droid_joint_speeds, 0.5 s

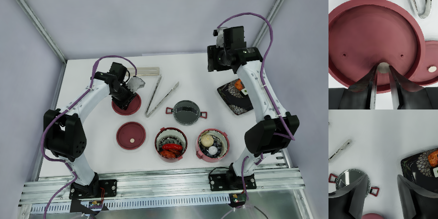R joints 6 101 105 -50 -1 0, 450 -251 252, 69 9 -72, 12 -99 -1, 51. L joints -20 108 87 -55 9 30, 361 168 95, 20 -24 -95, -78 -63 -1, 20. Camera -86 -7 876, 47 -2 -88, -5 -100 -1

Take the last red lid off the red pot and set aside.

[0.00, 0.00, 0.00, 0.00, 0.00, 0.00, 0.43, 0.08, 0.21, -0.21, 0.29, 0.01, 0.06, 1.00]
